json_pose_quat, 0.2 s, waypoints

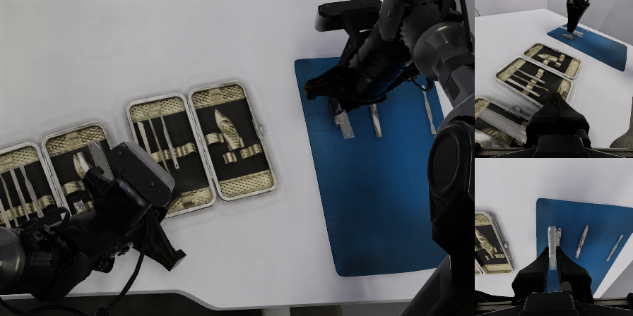R 366 -359 43, -2 1 -100, 21 -98 -1, 13. L 243 -134 18, 46 -64 -61, -76 -64 11, 0. Camera 2 -13 851, 32 -23 -92, -6 -97 22
{"right": {"position": [0.366, -0.359, 0.043], "rotation": [0.004, -0.994, -0.106, 0.008], "gripper": 0.013}, "left": {"position": [0.243, -0.134, 0.018], "rotation": [0.229, 0.826, -0.354, 0.375], "gripper": 0.000}}

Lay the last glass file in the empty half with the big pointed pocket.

{"right": {"position": [0.357, -0.315, 0.054], "rotation": [0.003, -0.994, -0.112, 0.001], "gripper": 0.000}, "left": {"position": [0.241, -0.130, 0.011], "rotation": [0.223, 0.833, -0.353, 0.363]}}
